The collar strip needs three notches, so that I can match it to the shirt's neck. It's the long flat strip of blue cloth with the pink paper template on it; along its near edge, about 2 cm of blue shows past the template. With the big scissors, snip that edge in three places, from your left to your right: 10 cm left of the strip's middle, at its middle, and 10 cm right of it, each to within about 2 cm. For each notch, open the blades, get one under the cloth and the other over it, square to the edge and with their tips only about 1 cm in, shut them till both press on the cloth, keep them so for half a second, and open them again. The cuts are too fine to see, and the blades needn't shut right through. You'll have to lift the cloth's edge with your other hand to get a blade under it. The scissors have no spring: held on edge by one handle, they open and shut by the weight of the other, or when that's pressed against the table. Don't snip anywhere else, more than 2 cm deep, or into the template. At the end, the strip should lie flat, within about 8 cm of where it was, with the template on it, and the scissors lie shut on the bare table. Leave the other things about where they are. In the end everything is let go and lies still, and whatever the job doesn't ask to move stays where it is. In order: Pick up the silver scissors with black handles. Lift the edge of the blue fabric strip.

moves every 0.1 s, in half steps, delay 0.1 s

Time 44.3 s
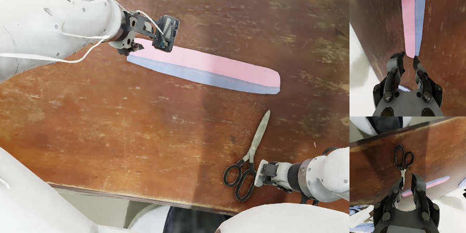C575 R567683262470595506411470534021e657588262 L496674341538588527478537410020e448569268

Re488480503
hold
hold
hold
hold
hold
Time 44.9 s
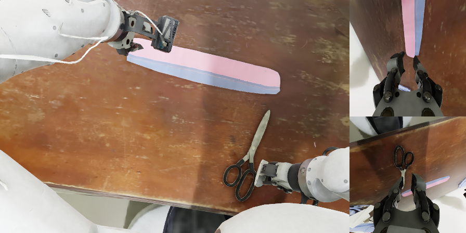C575 R567683262470595506411470534021e656586262 L496674341538588528477538410020e447569267

hold
hold
hold
hold
hold
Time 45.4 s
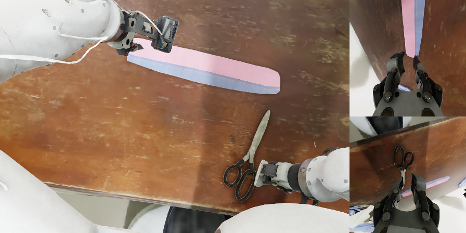C575 R567683262470595506411469534021e655585262 L496674341538588528477538410020e447569267

hold
hold
hold
hold
hold
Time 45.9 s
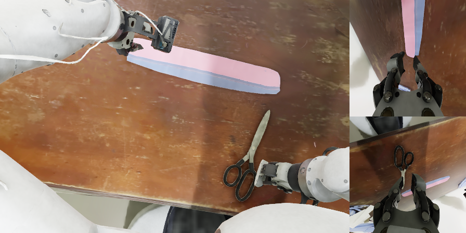C575 R567683262470595506411469534021e655585262 L496674341538588528477538410020e447569267

done
